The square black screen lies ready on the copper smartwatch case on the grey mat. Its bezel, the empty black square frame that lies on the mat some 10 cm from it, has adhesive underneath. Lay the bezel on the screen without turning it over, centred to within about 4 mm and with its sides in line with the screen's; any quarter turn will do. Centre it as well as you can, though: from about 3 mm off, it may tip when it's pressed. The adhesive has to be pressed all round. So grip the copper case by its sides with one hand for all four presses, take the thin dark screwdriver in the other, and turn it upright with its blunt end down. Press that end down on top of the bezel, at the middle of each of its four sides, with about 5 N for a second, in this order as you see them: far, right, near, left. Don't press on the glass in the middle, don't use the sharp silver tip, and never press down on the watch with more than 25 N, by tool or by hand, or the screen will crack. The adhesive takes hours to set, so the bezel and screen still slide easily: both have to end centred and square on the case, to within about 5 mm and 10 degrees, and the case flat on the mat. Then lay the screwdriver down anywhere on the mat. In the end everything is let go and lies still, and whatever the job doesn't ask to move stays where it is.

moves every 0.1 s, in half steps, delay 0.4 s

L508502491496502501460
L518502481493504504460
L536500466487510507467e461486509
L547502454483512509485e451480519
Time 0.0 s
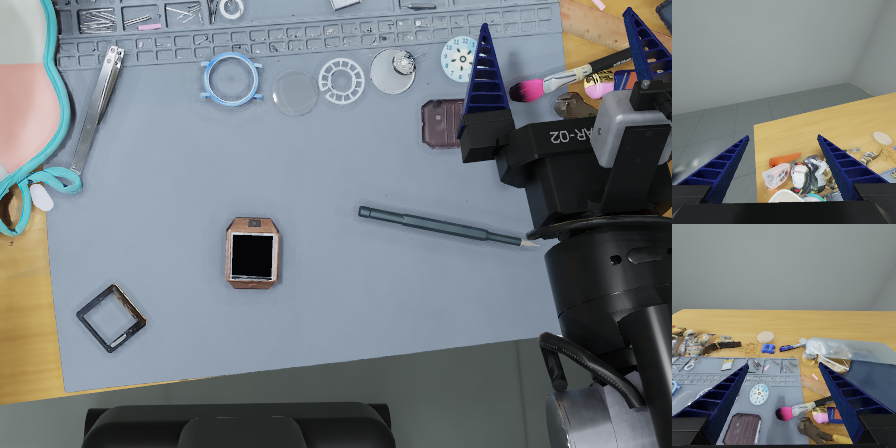C596 R555655288488528595599497513104e574644157 L443626312515530594599503484104e428646198

L535498470490510507494
L539498468490510507500
L545504454483512512500
L554500450482514510500e482476538
L532498473490508504500e475478526
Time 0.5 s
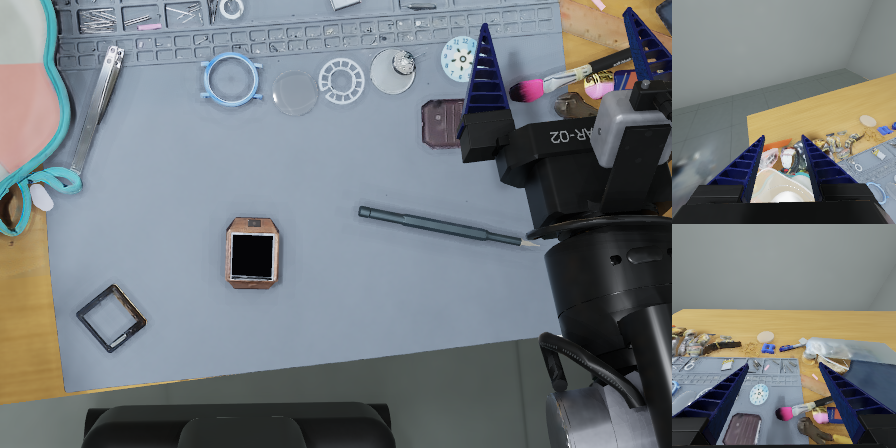C596 R555655288488528595599497513104e574644157 L450628305519540590597505477056e423643201

L529498473490510507500
L543504456485512510500
L553500451483514512500
L554504450482514510500e468446556
L553502448482514510500e423408562
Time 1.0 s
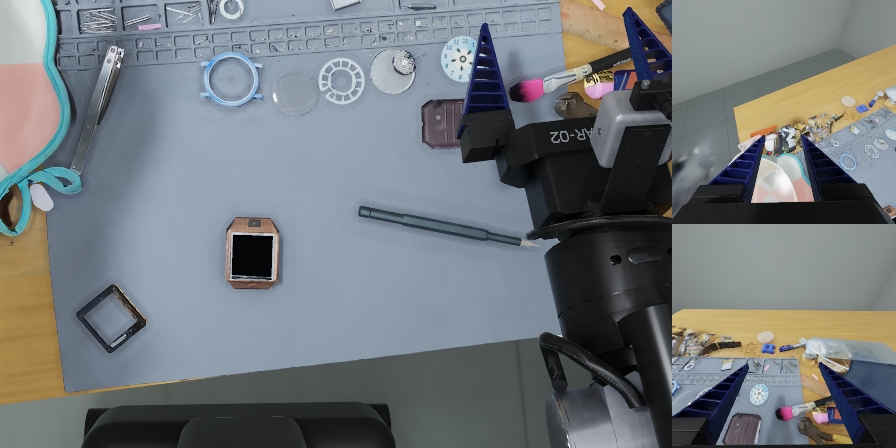C596 R555655288488528595599497513104e574644157 L460629295523553581594508468055e419638208

L543506450483514514500
L535512447483516514500
L526520442480516512500e471430533
L518518447485512510500e481444526
L509524448487510510500
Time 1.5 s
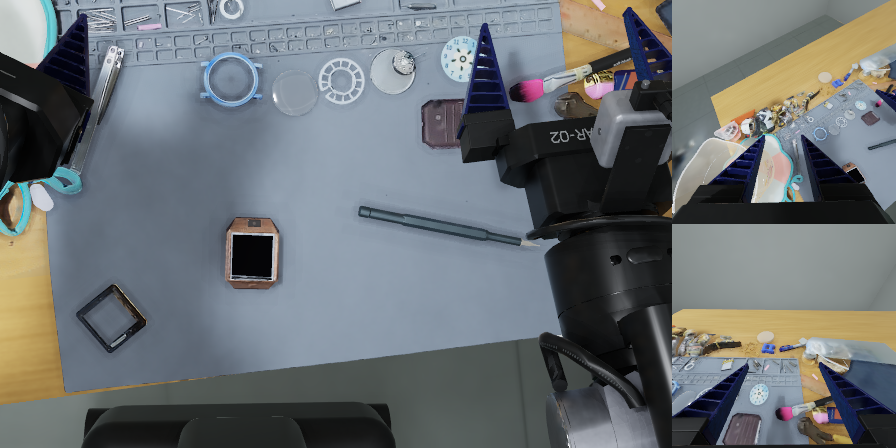C596 R555655288488528595599497513104e574644157 L473631281527569568589509456055e413626220

L502534441485512510500
L498538436482512510500e483480500
L497522463492506506500e479472502
L494522466492506506500
L491532449486510509500
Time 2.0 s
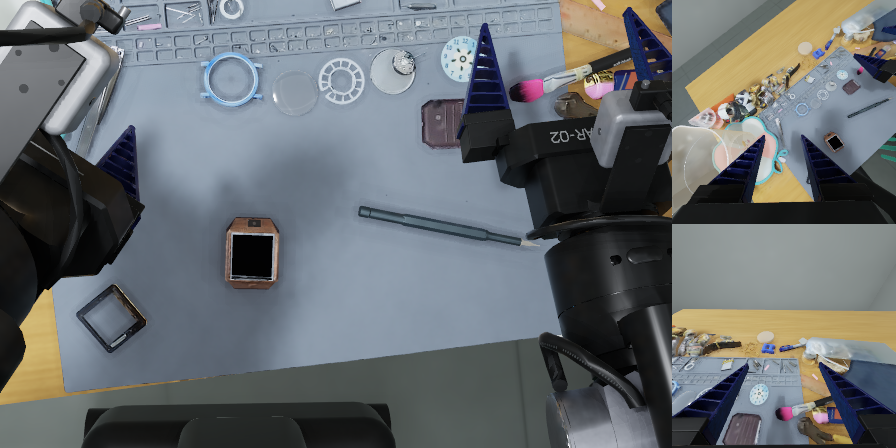C596 R555655288488528595599497513104e574644157 L478637266527581552582509444055e408612228

L491540441483510509500e480484495
L494528458489508506500e477470497
L492526459492508506500
L492534445487510507500
L489540439483510509500e487484499
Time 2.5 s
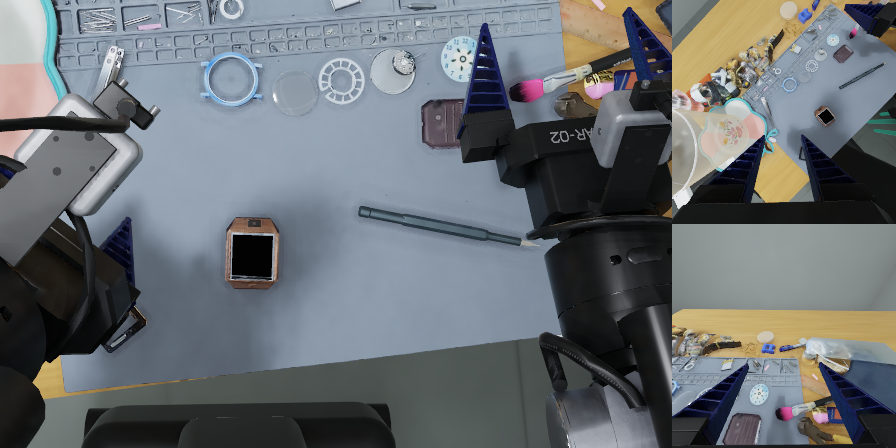C596 R555655288488528595599497513104e574644157 L477645253525588540577507436055e405609227

L494528458489506506500e486470503
L492520468492506506500
L494520466490508504500
L495520470493506504500e494478506
L495518473494504503500e494468509
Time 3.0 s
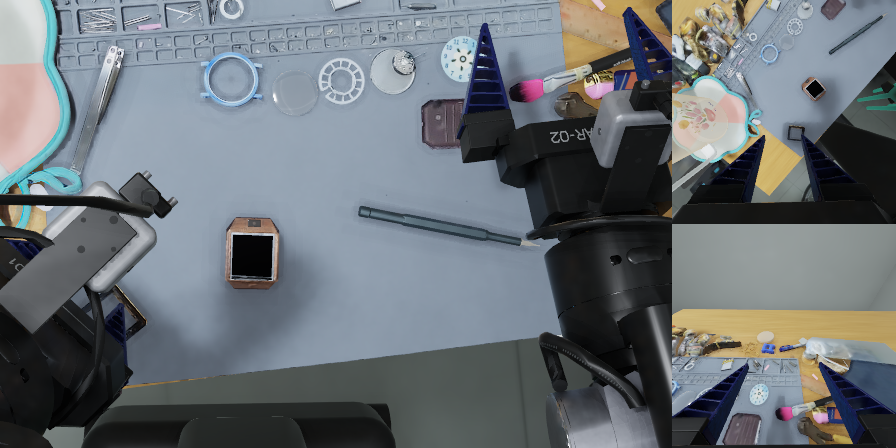C596 R555655288488528595599497513104e574644157 L475653241522594528572504430055e401605226

L494512480497504503500
L495508482
L498508484499502501500e499478507
L498508484e499472507
L494508486499502501500
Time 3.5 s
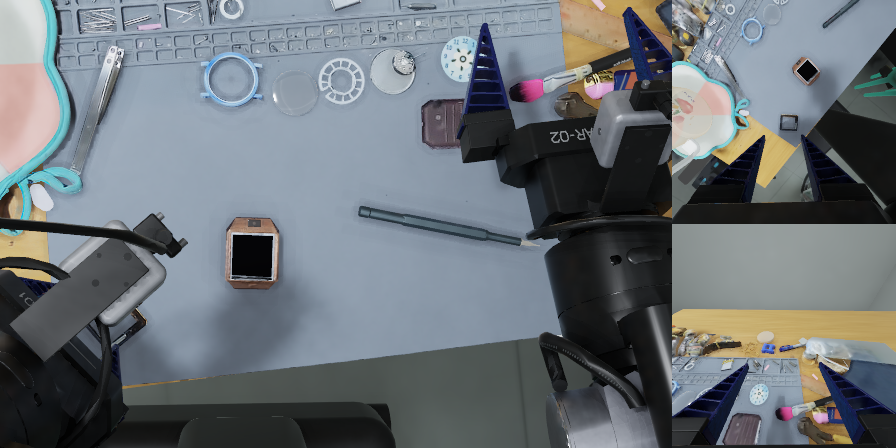C596 R555655288488528595599497513104e574644157 L474657234520596519568501427055e400600227

L496508485
L497506489497502503500
L498504493e500486503
Le497484503
hold
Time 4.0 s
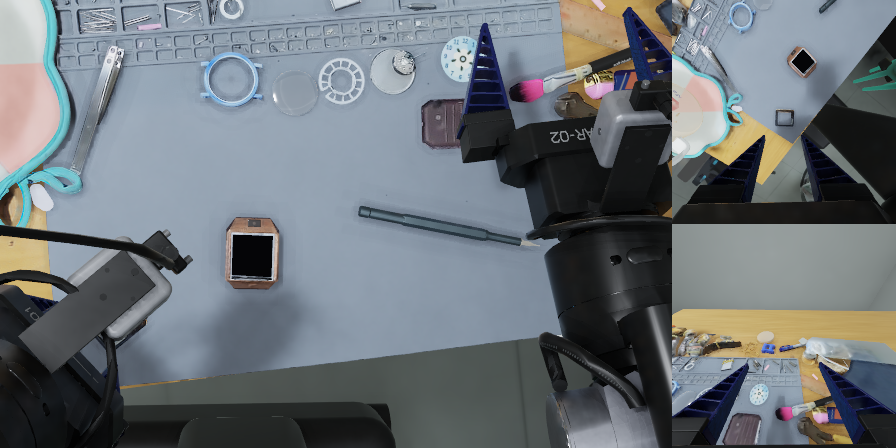C596 R555655288488528595599497513104e574644157 L473660231518597516567500426055e400597229

hold
hold
L501514501
L504526504500502500500
L507542504499504499500
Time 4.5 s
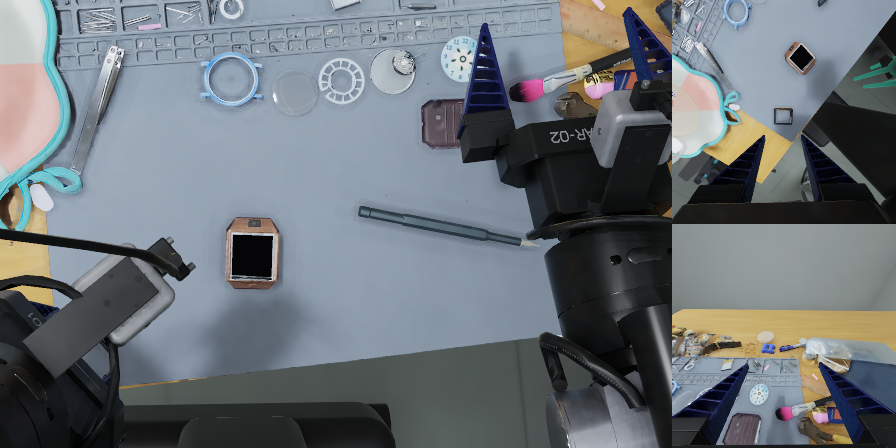C596 R555655288488528595599497513104e574644157 L473660230517597515566500425055e400596229

L509546506500504497500
L506540503
L504532501
L503528503500502500500
L503524503
L504520501
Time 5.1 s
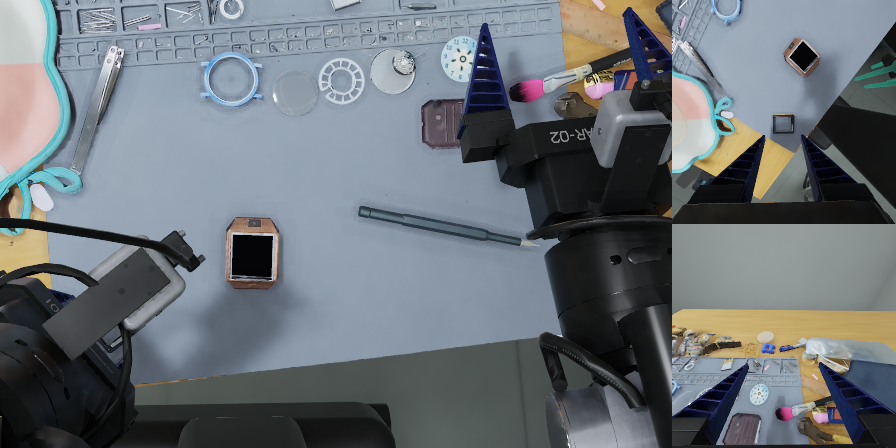C596 R555655288488528595599497513104e574644157 L475668231519597515565499424055e400600227

L504512501
L501512501
L501514501
L503514500
L503512500500502500495
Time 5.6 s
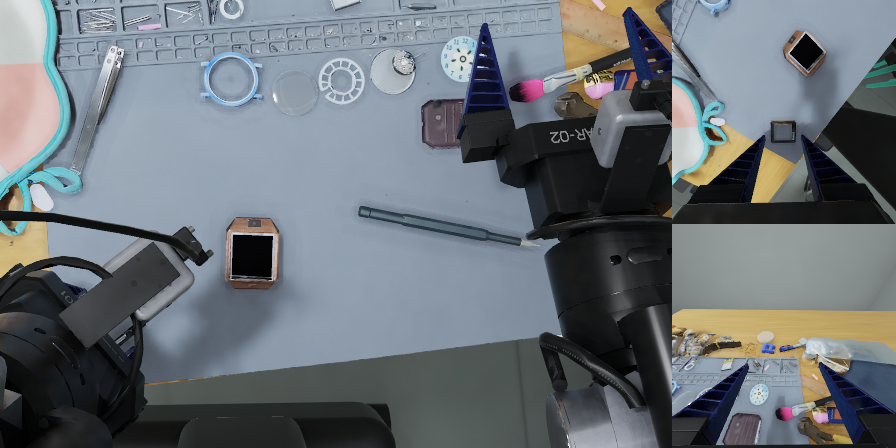C596 R555655288488528595599497513104e574644157 L476674232519597515564499423055e400604226

L501510501500502500495
L500506500500500500493
L501502501500500500493
L500502500500500500493
L501502499500500500493
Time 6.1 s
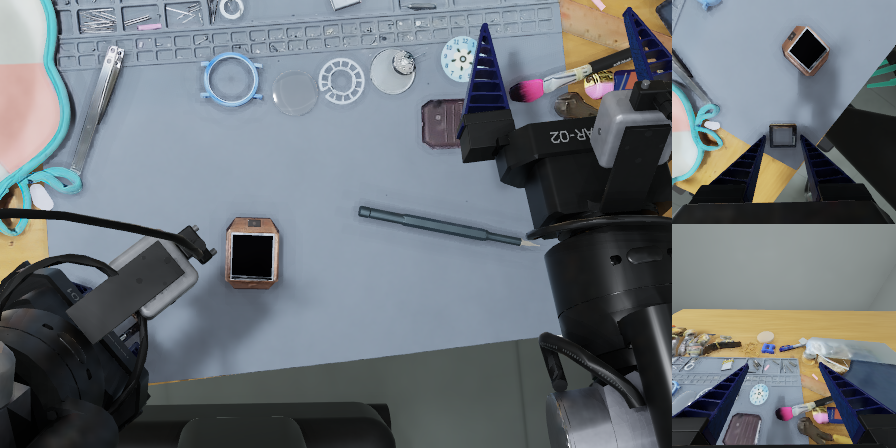C596 R555655288488528595599497513104e574644157 L476677232519597515564499423052e401605226

L501502499500500500493
L501502499500500500493
L500502500500500500493
L500502500500500500495
L506490503500504500495
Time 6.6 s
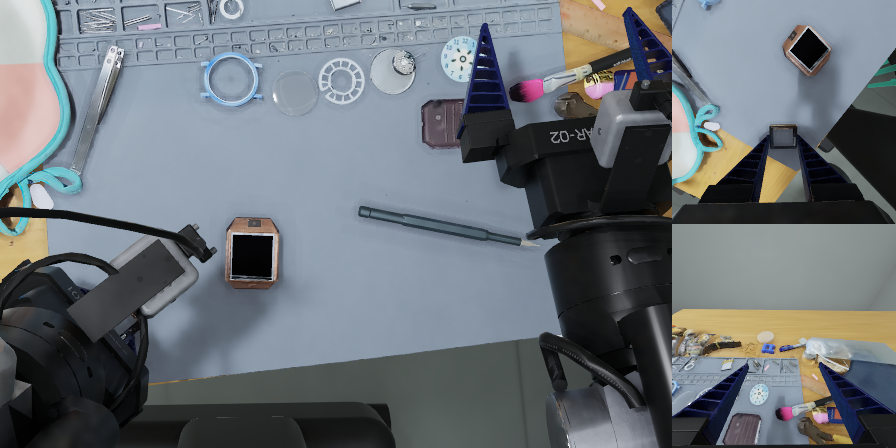C596 R555655288488528595599497513104e574644157 L476677232519597515564500423041e401606226

L510480504500506500506
L521464512501512499500
L527454515501516499500
L531464522503522500500
L533480521503530500500
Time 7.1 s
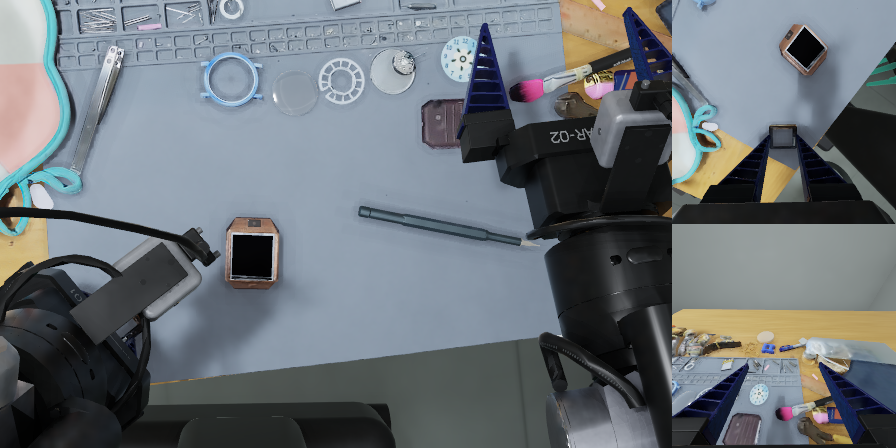C596 R555655288488528595599497513104e574644157 L476676232519597514562499422040e402605227

L534488519501532499500
L534490519500534500500
L534492519500534500500
L534492519501532499500
L533492518501532499500
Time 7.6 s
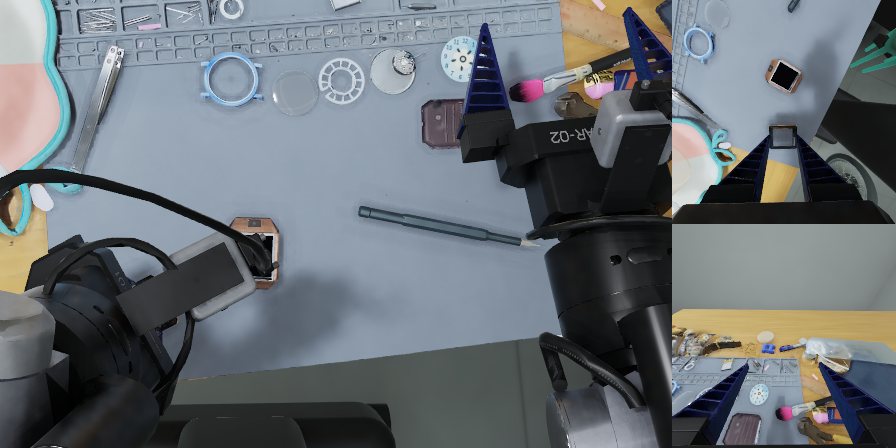C596 R555655288488528595599497513104e574644157 L484669235522597510544499410040e407601232

L534494516500534500500
L533496518500532500500
L530496518500528500500e533506512
L519496512501516501500e521508507
L519500510
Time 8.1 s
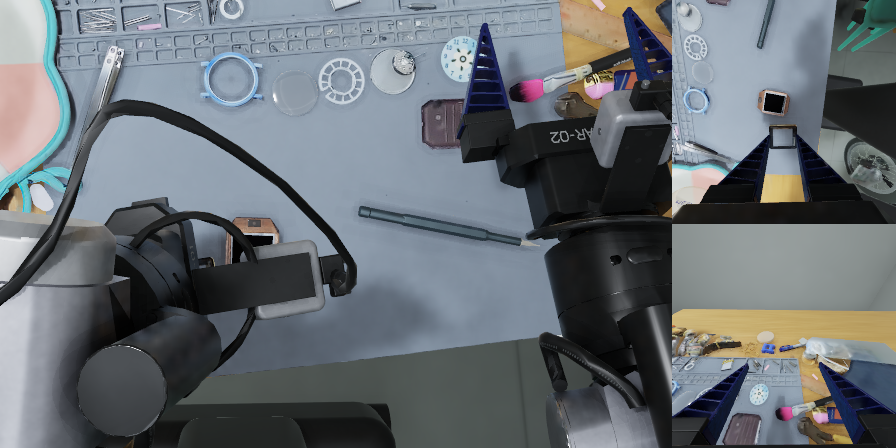C596 R555655288488528595599497513104e574644157 L493667239524597502512499401040e414599237

L519504510500504500500
L517504511
L513504510
L509502506
L509502506
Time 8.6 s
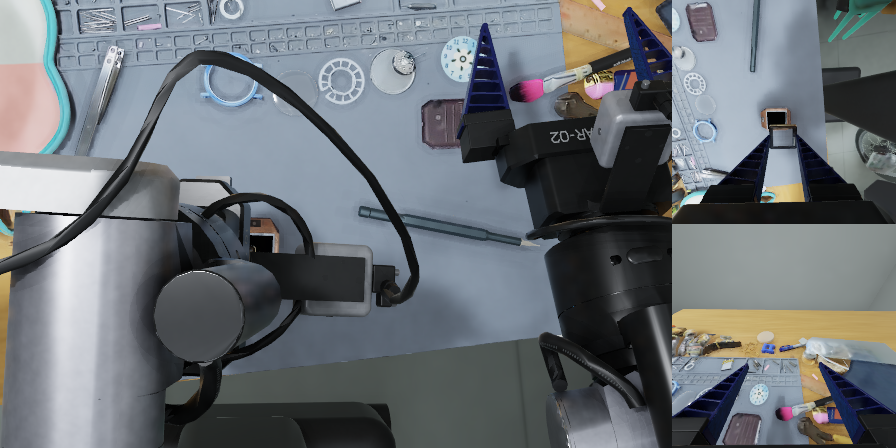C596 R555655288488528595599497513104e574644157 L499667241524597498495499400040e421600239

L513504507
L514506508
L507502507
L501500504
hold
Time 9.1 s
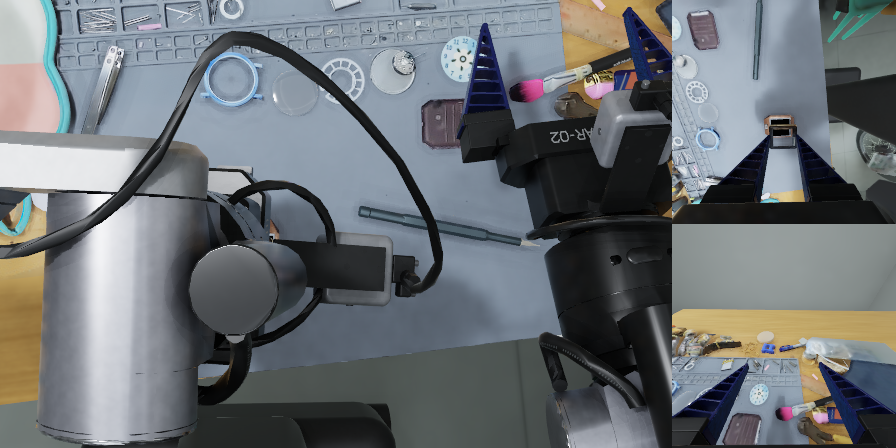C596 R555655288488528595599497513104e574644157 L502668243524597497494498400040e424601240

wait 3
L500504503
L500510503
L499516501500498500500
L499516499
L500516497497498500500
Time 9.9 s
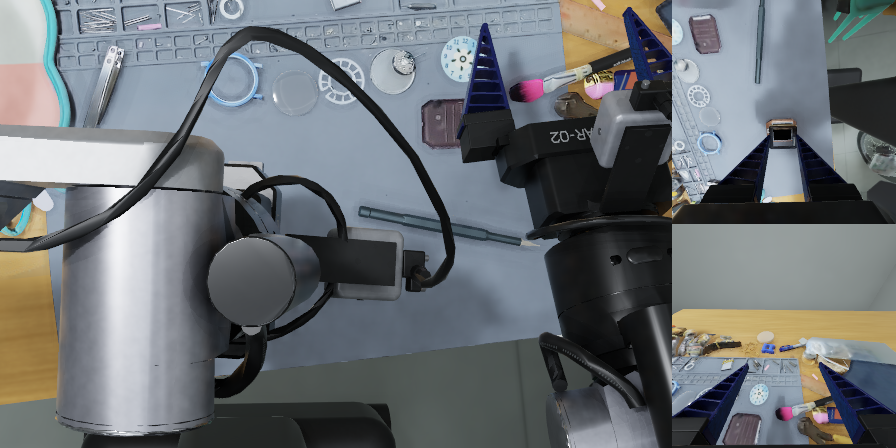C596 R555655288488528595599497513104e574644157 L503669244524597497494499400040e425601240

L500514497
L499512499
L500508500
L500508500
L500506497
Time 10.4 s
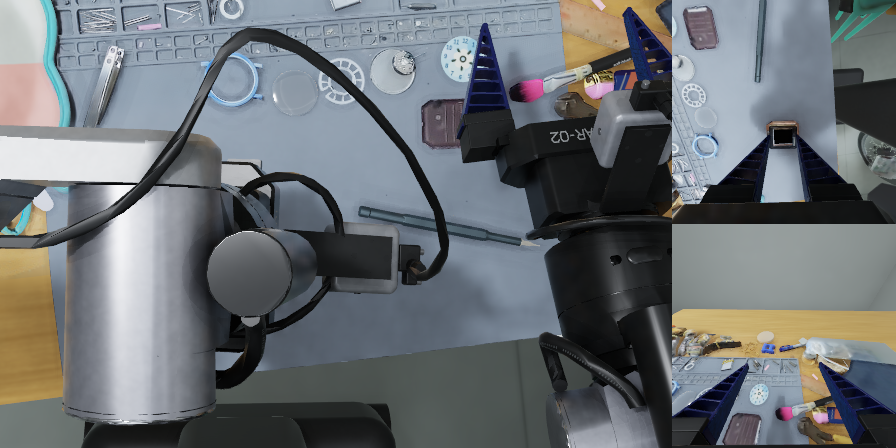C596 R555655288488528595599497513104e574644157 L503672244524597497495498400040e425603240

L500502497
hold
hold
L501500496
L503500494500498500500
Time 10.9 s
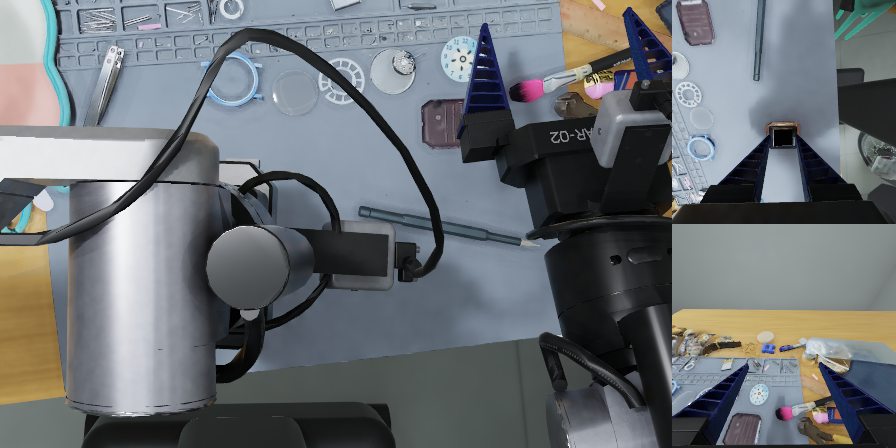C596 R555655288488528595599497513104e574644157 L503674244524597497495498400040e425604239

L501500496
hold
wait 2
L497502500
hold
hold
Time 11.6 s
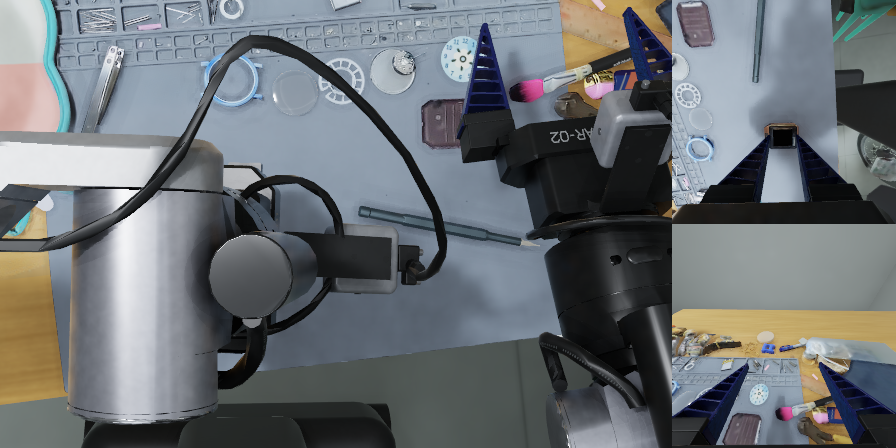C596 R555655288488528595599497513104e574644158 L503674244524597497496498400040e425604239

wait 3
R503500497494502500495 L499502501500500500539
R504502496490506502495 L499502501500500500539
R507496493482512505494 L500500500500500500525
R508500489473514507494e503508545 L501500501499498499506
R508494489472516506494e515506562 L501500501500494489500
R511496486469516503494 L499500501503490480500
R507494487470516505494 L499498499502488472500
R508496489470518507494 L500496497502486466500
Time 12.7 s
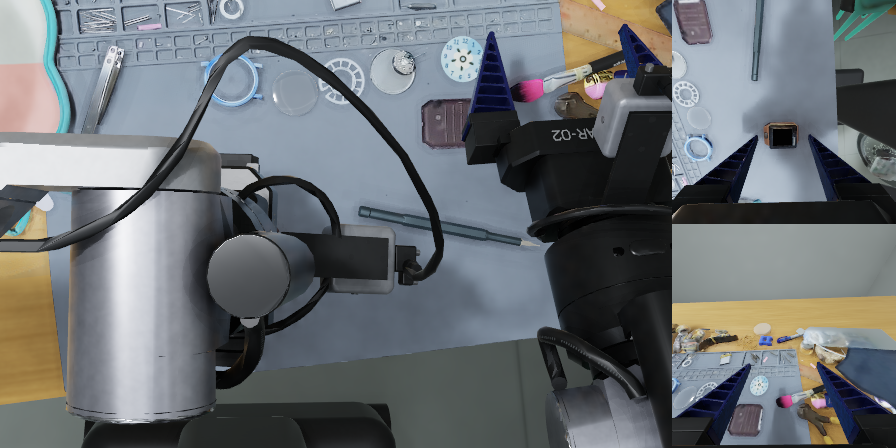C596 R556657286493540591600501507096e572645162 L503674243524597497496498400077e424604238

R508496489470518507494e514488592 L497498497504484465500
R511498489469516506494e523478594 L499498496504484465500
R513500487468516505494 L497500494501484465500
R511500489468518508494 L497500497501486465500
R513500487468516505494 L496502499504490465500
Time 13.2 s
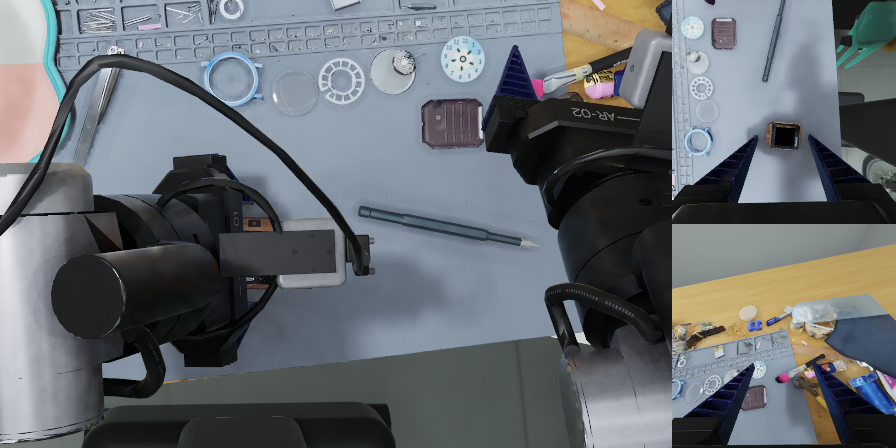C596 R559658281504566575599506489085e574645182 L503674244545589504507501400077e410608231

R524504481465516499494e616362579 L493506499505494463500
R522502486466516500494e553396563 L490510499507498465500
R514502486466518503494 L489514500505498466500
R513502487470520505494 L492514500502498475500e485500475
R508502486473522507494 L492516503501496484500e494500489
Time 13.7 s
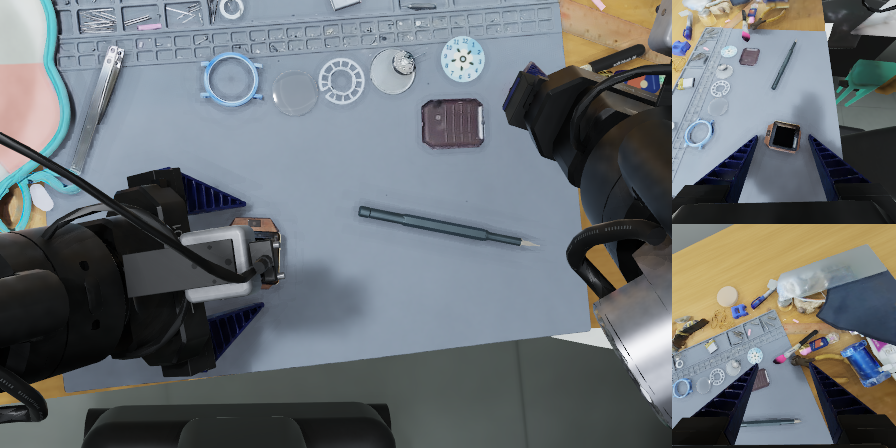C596 R561659276508586550595508471075e594627204 L503674244572568513517500402077e394613214

R501504482479528510494e509464517 L497508503500496492495
R494502480486532512494e507476507 L496506501499498499495
R488504478492532511494 L500498503500500500494
R486504478493534513494 L500500503500500500494
R484504473492534514494 L500500503500500500494
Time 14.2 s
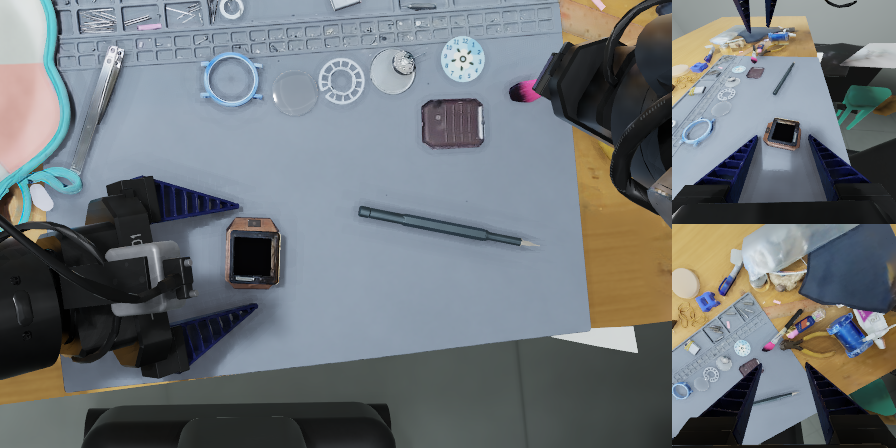C596 R564660271509597522588503452064e600610216 L502676244586549516518500402076e388612206

R483502475493534513494e520480488 L500500503500500500494
R483502475493534513494e525472488 L501498501500500500494
R487502476495534511494 L500500500500500500494
R484504473493534513494 L500500500500500500494
R485504475493534513494e522484480 L501500499500500500494
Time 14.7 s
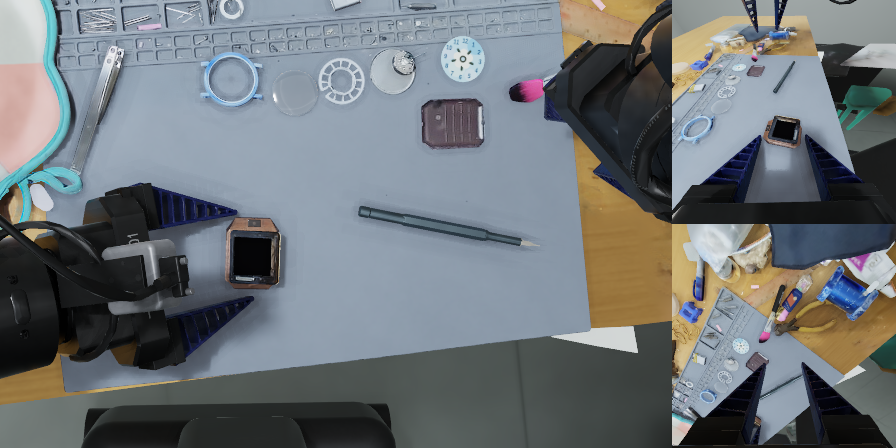C596 R560660265502599512567507426053e601609215 L501677244586548516519500402065e388612206

R484504476495534514494e527474478 L500500500500500500494
R485504475493534513494 L500498500500500500494
R483506472492534514494 L500500500500500500495
R484502476493534513494 L500500500500500500495
R485502475493532513494e522480471 L500500500500500500507
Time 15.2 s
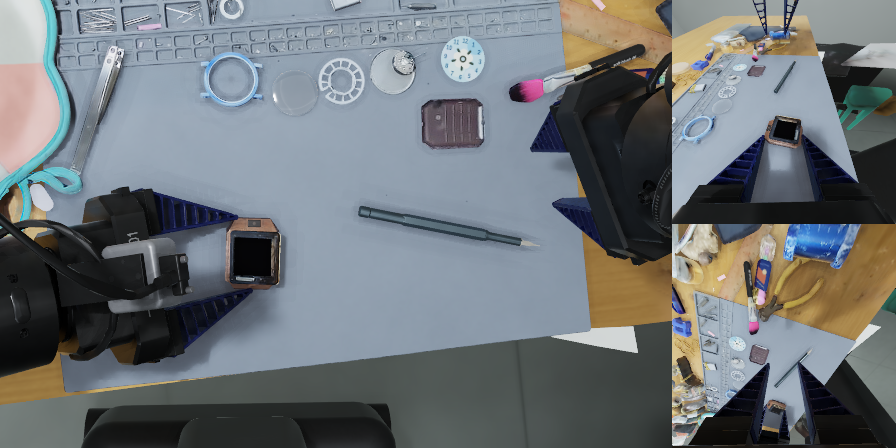C596 R556661259493600507538509408042e607605211 L501677244586548516519500402056e388612206

R487502479495528511494e522474474
R494506483494520506494
R490504485496516507500
R491500486499516507500
R493500487497516506500
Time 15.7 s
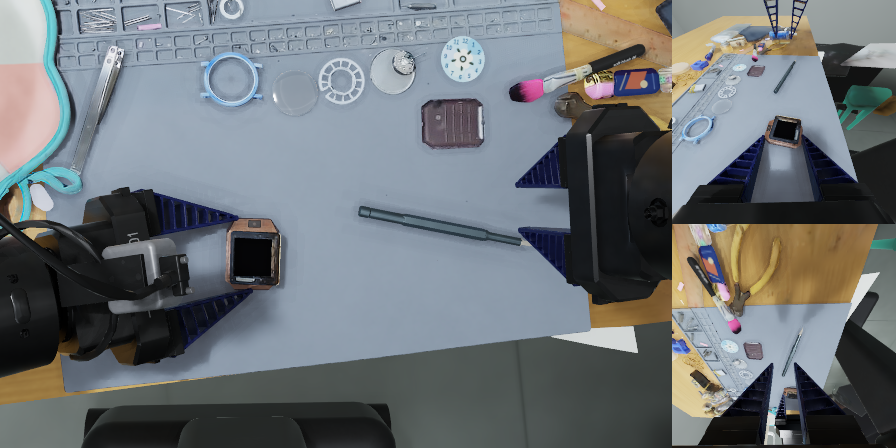C596 R551661253482598504506505400031e611603204 L501677244586548516519500402056e388612206

R494502489497514506500
R493502490497512506500
R494500489497512506500
R497500494500508503500
hold
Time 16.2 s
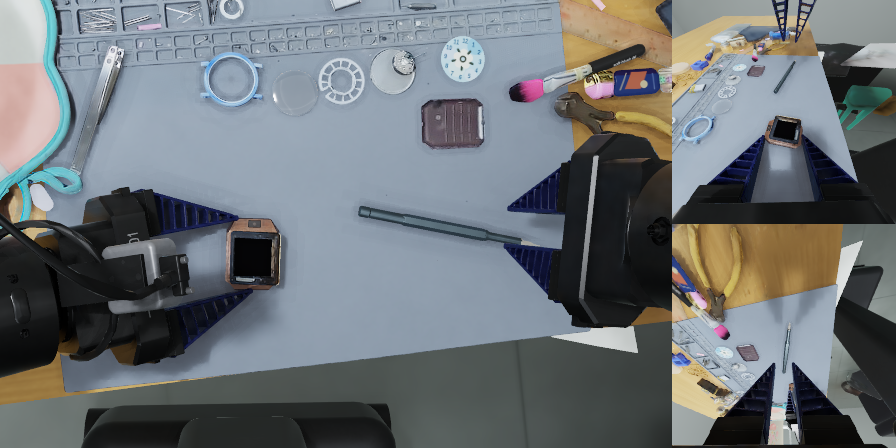C596 R549662250477597504489502401026e613602199 L501677244586548516519500402056e388612206

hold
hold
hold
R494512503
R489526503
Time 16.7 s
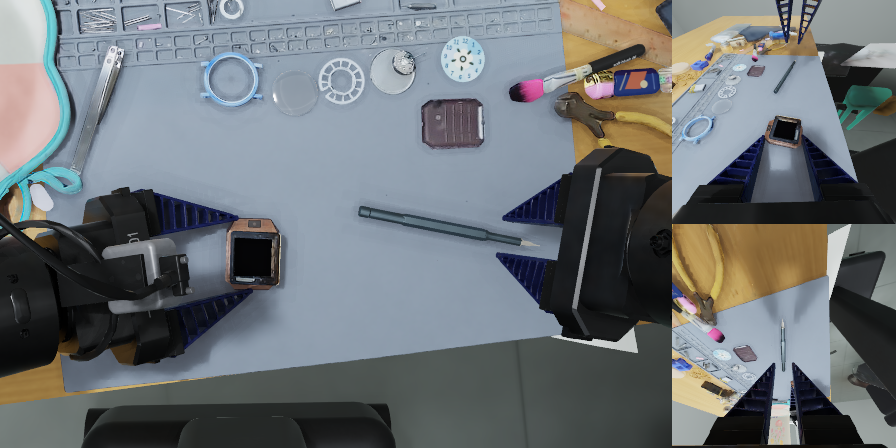C596 R548663248475597505483500402026e614603197 L501677244586548516519500402056e388612206

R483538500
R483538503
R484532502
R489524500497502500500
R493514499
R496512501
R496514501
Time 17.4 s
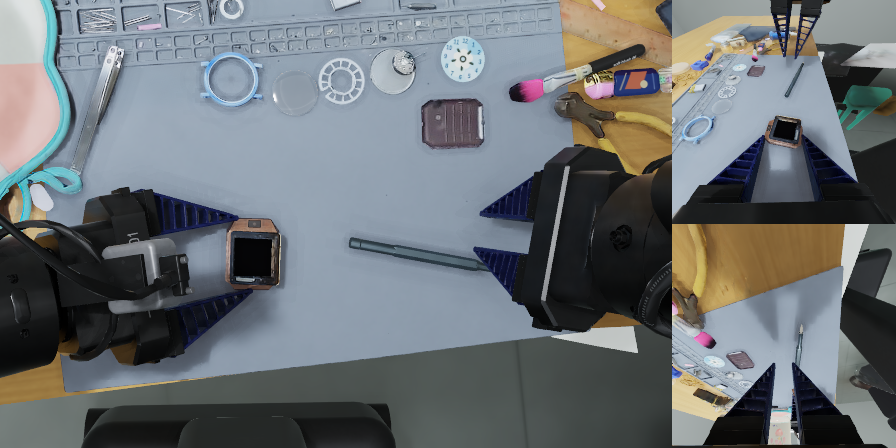C596 R546670249475597505482501402026e612607198 L501677244586548516519500402056e388612206

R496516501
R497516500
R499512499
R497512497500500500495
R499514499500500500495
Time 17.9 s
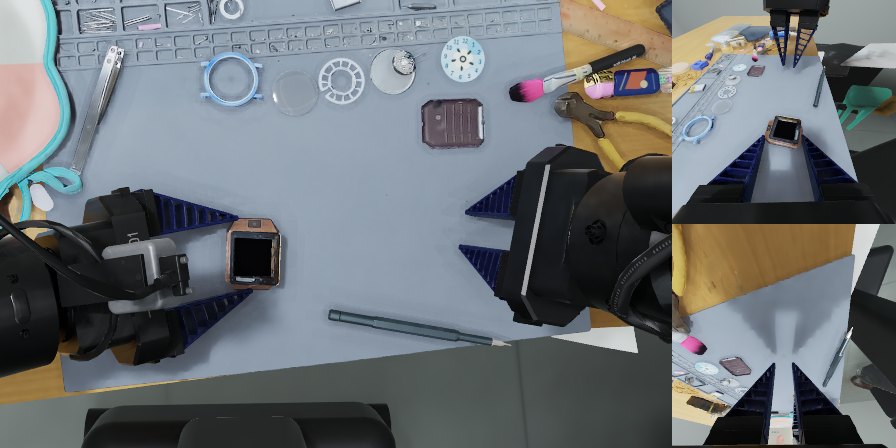C596 R544674249475597505481500402026e611610198 L501677244586548516519500402056e388612206

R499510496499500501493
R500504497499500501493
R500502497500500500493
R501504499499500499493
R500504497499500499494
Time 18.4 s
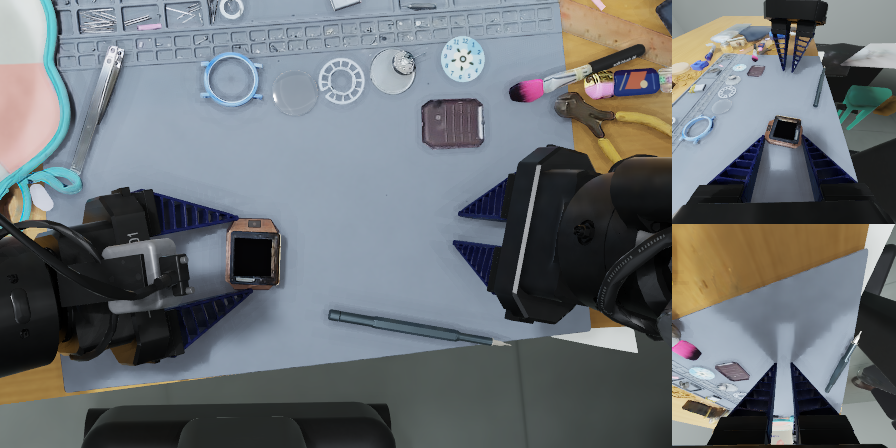C596 R544676249475597505481501402021e610611198 L501677244586548516519500402056e388612206

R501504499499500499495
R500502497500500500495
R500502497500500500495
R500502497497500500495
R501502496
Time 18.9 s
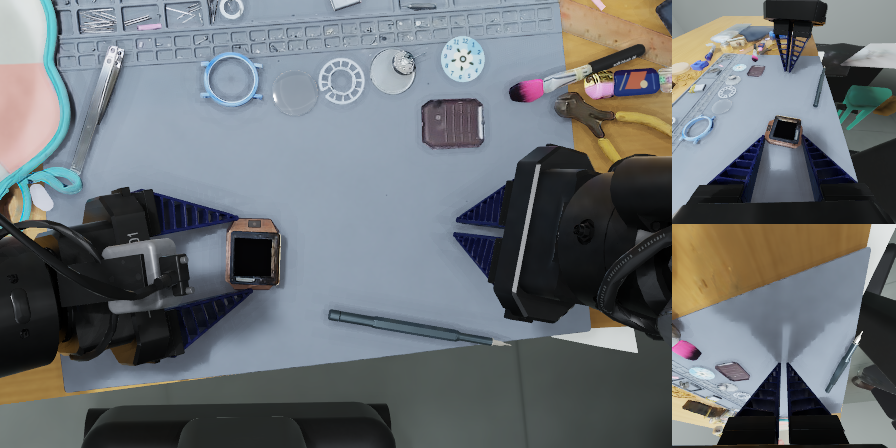C596 R543677250475597506481501402009e610611198 L501677244586548516519500402056e388612206

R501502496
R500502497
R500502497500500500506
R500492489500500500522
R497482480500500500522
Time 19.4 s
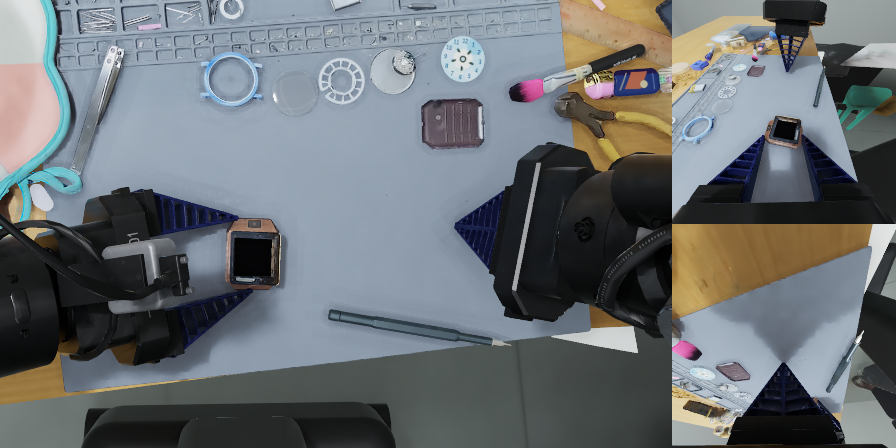C596 R543677250474597505481501402000e610611198 L501677244586548516519500402056e388612206

R491468463500498500512
R487458448
R487468448
R488480461
R493486470
R493488479
R494488483
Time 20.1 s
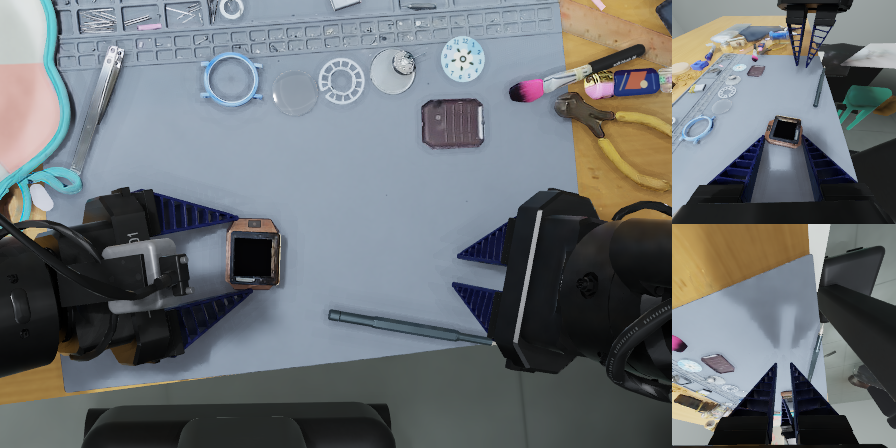C596 R542671240475597504481499402021e613608194 L501677244586548516519500402056e388612206

R494490492
R497492494
R496492493
R496492493
R496492493
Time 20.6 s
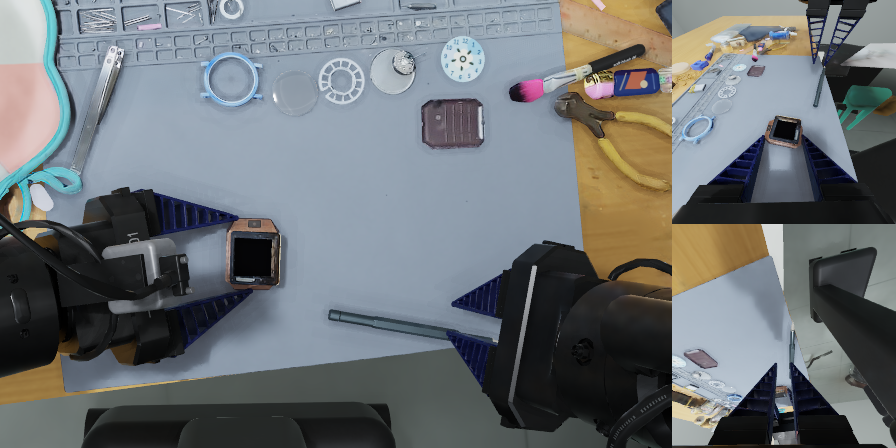C596 R540669232475597504482499402021e615606191 L501677244586548516519500402056e388612206

R497492492
R497494497
R497496503
R497496506
R497496506
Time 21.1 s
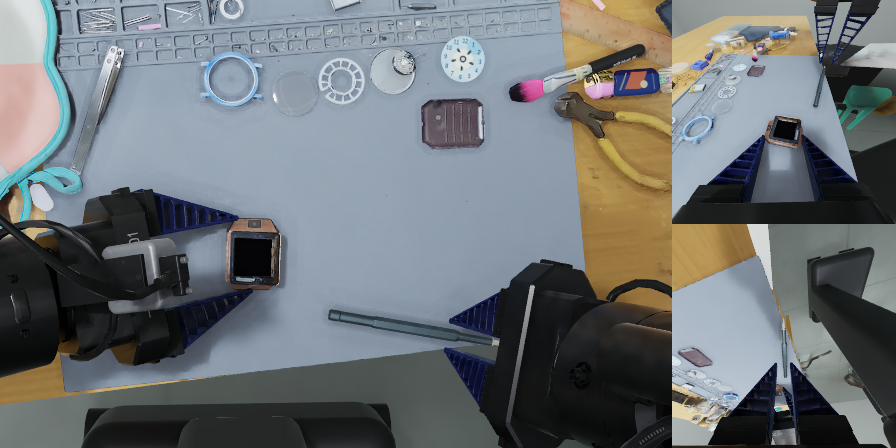C596 R540668229475597503482499402021e616605190 L501677244586548516519500402056e388612206

R497496506
R499496504
R499496504
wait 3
R496510501
R493520502
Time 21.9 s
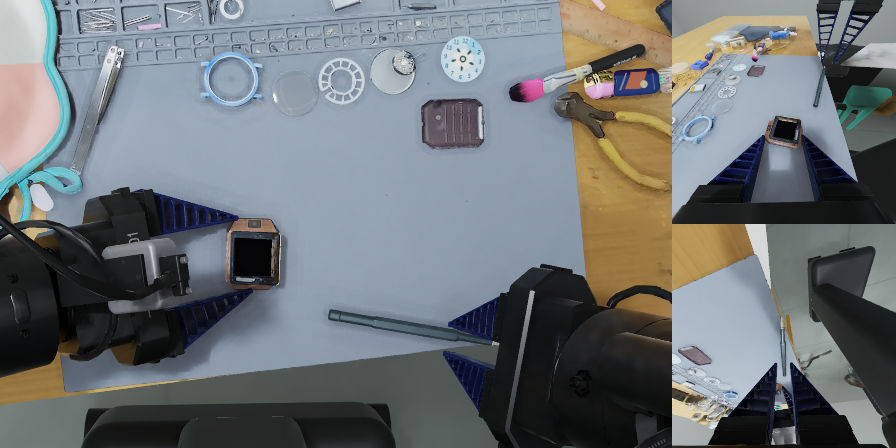C596 R540667229475597504482500402021e616605189 L501677244586548516519500402056e388612206

R493528499
R496526499
R496522496499498501500
R496520499
R499514499
R500512497
R500514497
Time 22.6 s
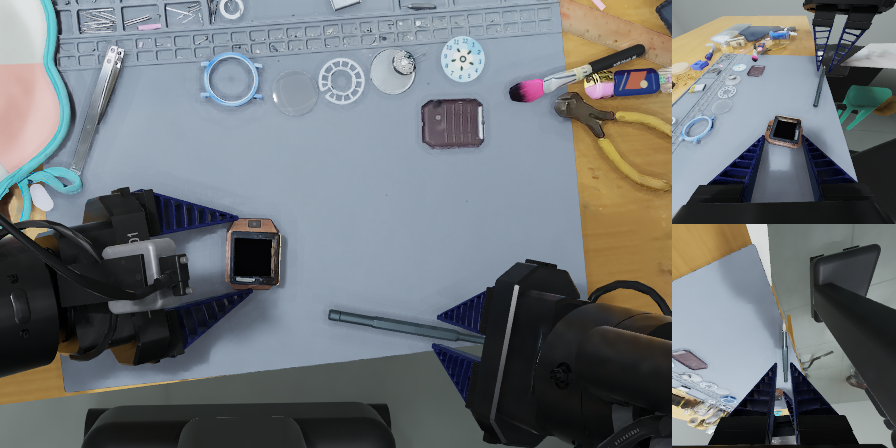C596 R538672229474597505482501402021e614608189 L501677244586548516519500402056e388612206

R500514497
R500512497499500499495
R500512497499500499495
R500508497499500499493
R501504499500500500493
